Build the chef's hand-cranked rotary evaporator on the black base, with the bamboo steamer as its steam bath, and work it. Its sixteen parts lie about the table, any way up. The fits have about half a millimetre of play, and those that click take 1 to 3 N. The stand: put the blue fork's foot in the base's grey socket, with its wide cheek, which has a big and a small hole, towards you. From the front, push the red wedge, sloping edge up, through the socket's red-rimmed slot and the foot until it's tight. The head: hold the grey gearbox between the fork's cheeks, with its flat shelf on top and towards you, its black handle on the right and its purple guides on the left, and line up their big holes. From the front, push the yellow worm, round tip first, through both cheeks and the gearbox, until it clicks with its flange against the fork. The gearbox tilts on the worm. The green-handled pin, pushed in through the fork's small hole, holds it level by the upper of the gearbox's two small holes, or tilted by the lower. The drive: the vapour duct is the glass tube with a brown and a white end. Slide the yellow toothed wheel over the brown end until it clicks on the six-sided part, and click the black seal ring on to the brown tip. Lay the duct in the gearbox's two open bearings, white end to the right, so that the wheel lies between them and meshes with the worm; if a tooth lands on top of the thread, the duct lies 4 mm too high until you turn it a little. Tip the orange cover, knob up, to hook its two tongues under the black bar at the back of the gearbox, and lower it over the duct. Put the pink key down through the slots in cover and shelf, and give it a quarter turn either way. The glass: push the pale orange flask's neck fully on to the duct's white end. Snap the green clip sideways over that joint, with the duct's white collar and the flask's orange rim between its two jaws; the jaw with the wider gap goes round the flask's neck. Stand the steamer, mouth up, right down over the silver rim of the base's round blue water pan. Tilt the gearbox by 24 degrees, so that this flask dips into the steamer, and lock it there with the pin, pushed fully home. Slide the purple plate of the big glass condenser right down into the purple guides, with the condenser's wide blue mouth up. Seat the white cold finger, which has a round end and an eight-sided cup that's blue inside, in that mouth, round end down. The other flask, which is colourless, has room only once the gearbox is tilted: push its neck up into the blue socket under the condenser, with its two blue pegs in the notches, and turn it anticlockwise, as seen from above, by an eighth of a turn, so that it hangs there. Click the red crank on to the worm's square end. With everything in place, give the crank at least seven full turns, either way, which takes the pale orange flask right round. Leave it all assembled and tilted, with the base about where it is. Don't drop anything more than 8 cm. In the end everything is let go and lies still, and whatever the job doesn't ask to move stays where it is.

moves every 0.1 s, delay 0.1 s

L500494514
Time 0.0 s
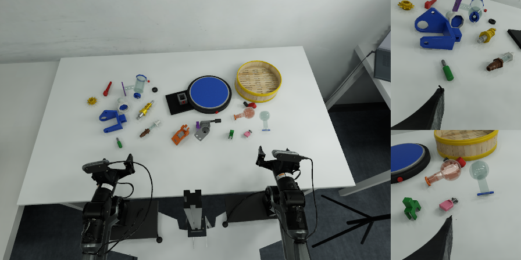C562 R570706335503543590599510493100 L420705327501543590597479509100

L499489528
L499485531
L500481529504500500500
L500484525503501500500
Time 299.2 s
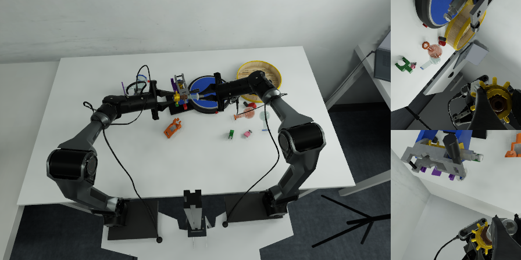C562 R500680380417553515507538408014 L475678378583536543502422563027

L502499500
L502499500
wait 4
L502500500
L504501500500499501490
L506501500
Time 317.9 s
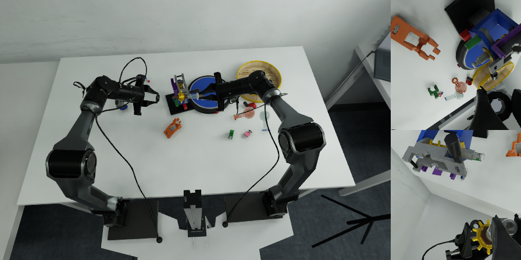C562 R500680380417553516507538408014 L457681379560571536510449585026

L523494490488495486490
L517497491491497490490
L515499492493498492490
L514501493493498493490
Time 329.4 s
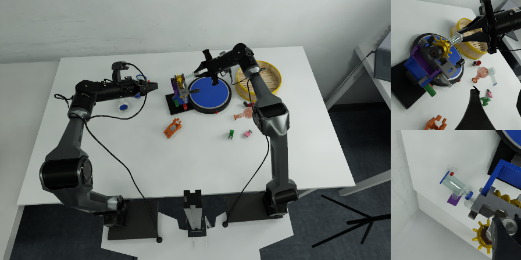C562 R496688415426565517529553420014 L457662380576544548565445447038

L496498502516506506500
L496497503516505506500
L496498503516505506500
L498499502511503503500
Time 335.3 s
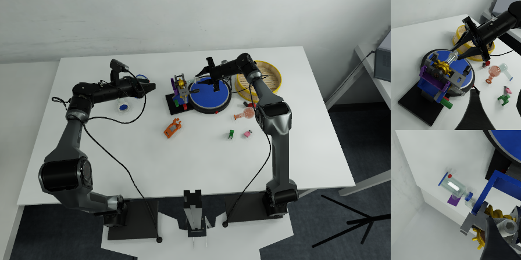C562 R498697416420558516523554419025 L456661381576540551564465431038

R525479493
R519481492
R510487493
R502494495
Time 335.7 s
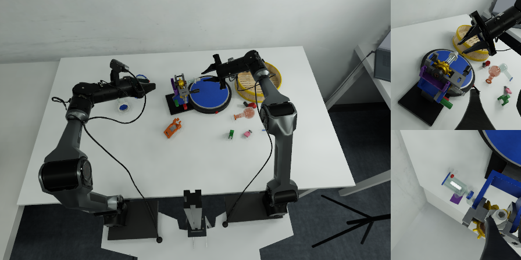C562 R505693416420557517521554418025 L456661381576540551564465431038

R499497495
R498497495
R498497496
R499498498
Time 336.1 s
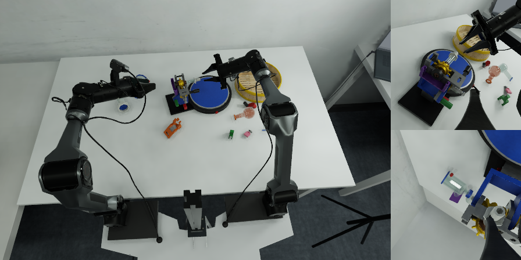C562 R505692415419557516522553418025 L456661381576540551564465431038

hold
hold
hold
hold
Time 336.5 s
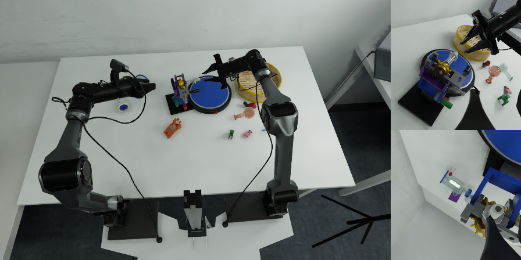C562 R505692414420558515523553418025 L456661381576540551564465431038

L504512500500500503518
L507523500499500505518
L509535500498501508510
L512542498498502510500
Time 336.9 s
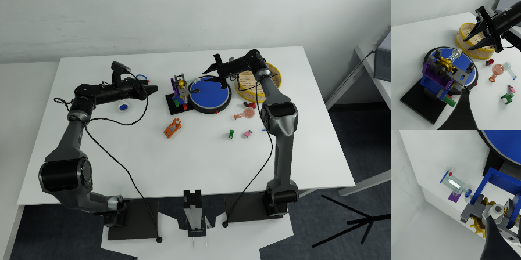C562 R505692414420558515523553418025 L457666381574543551566467432056

L512545498497502511500
L511548496497503512500
L510549495497503513500
L509547493498503513500
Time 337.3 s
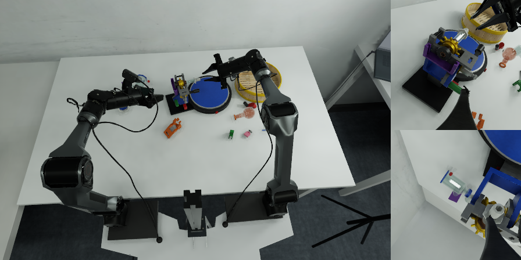C562 R505692415420557516523554419025 L459678380570551549568472432056

L509547491498504514500
L508547489499505514500
L507545489499505514500
L506545487499506514500
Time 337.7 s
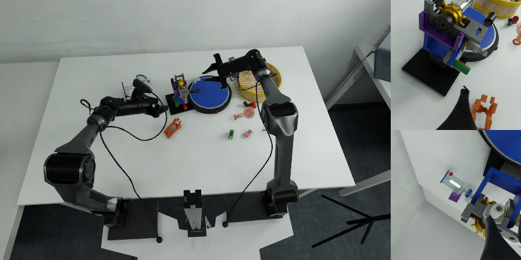C562 R505692415420557516523554419025 L462693377563563545569481430056

L506545485499507515500
L505538486500506513500
L504534487500506512500
L502530488500506510500
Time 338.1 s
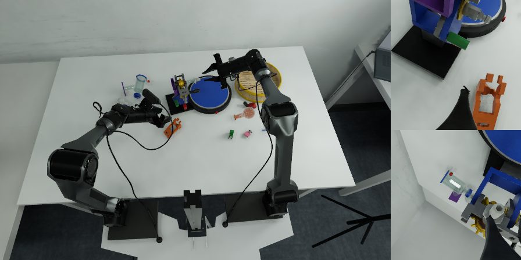C562 R505692415420557516523554419025 L464704373557570542567489427056

L502527489500506509500
L502524489500505508500
L502520491500505507500
L502517492500504506500
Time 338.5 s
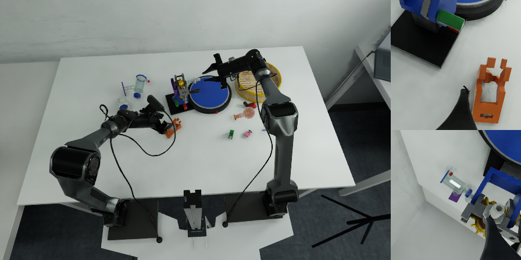C562 R505692415420557516523554419025 L464711370553575540564495424056

L501515493500504506500
L501514493499504505500
L501513493499504505500
L501513493499504505500
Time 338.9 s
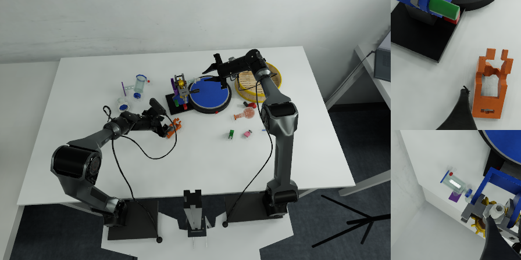C562 R505692415420557516523554419025 L464714368550577538563498422056

L502512493500504504500
L502510494499503503500
L502507496499502502500
L502505497
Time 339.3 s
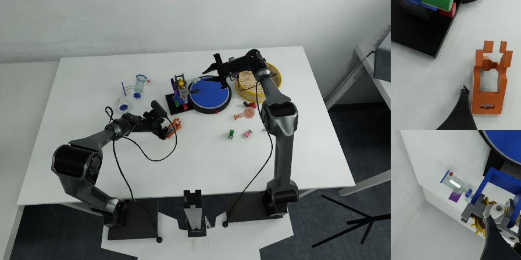C562 R505692415420557516523554419025 L464716367549579538561500421056

L502505497
L502505497
L502505497
L501504498
L501503499
hold
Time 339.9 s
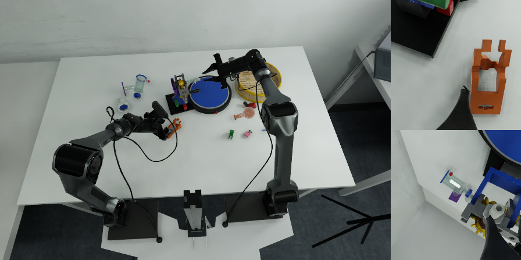C562 R505692415420557516523554419025 L464717367549579537560500420056

hold
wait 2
L505508504
L509514506
L510516508
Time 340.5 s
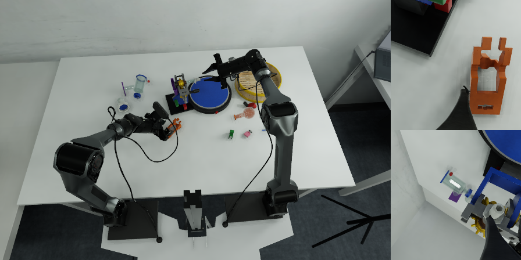C562 R505692415420557516523554419025 L465719367548580536560499420056

L510512509
L509508510
L509505509
L507504508
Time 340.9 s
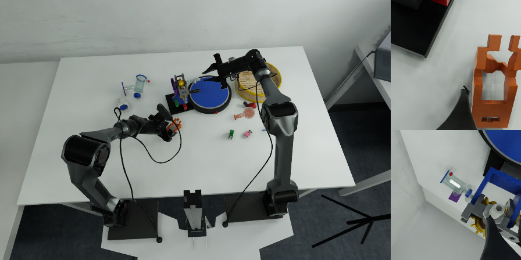C562 R505692415420557516523554419025 L467725368547581535561499420056

L507503507
L505501506
L506500507
L506501507
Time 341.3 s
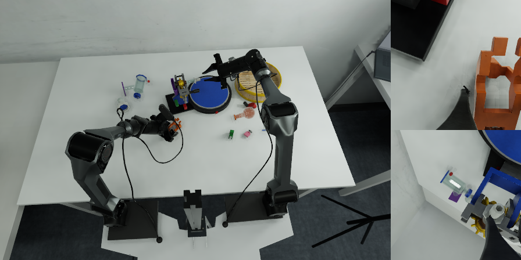C562 R505692415420557516523554419025 L469727369547581536561499420056

L506501506
L504499505
L503497504
L503496504
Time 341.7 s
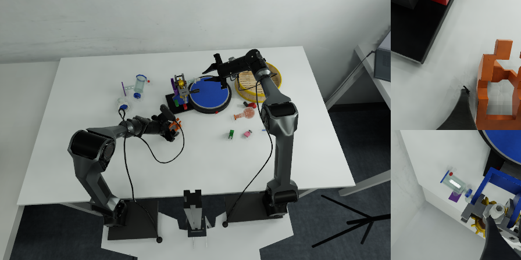C562 R505692415420557516523554419025 L469729370547581536561500420056

L503496504
L502496504
L502497503
L501498502
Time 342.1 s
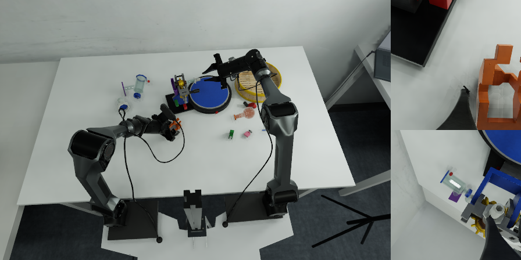C562 R505692415420557516523554419025 L470728371548580536561500420056

hold
hold
hold
hold
L500500499500500500471
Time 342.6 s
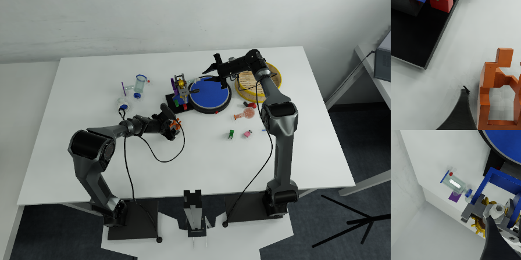C562 R505692415420557516523554419025 L470728371548580537561500420056

L500500499500500500471
L500500499500500500483
L500500499500501500487
L500500499500500500487
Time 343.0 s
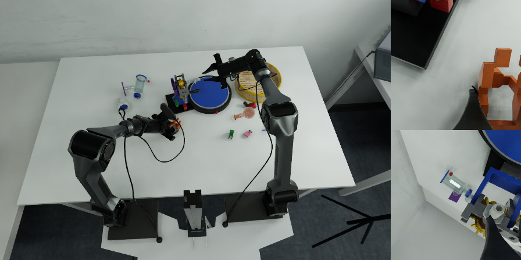C562 R505692415420557516523554419025 L470728371548580537561500420041

L500500499500500500487
L500496500
L500492500
L500483500
L500473500
L501477501
L501486500
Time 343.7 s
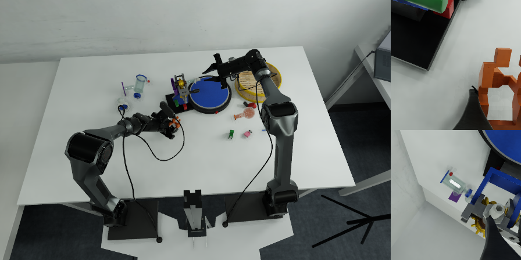C562 R505692415420557516523554419025 L470722371548580537561500421041

L501493500
L501495500
L501495501
L501495501
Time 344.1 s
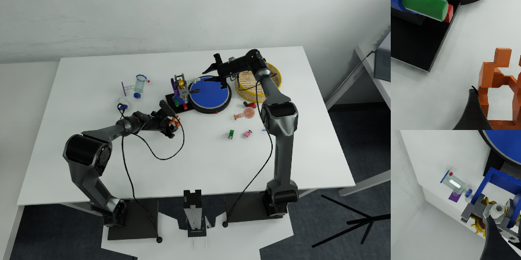C562 R505692415420557516523554419025 L470722371548580536561500420041

L501496501
L500497501
hold
hold
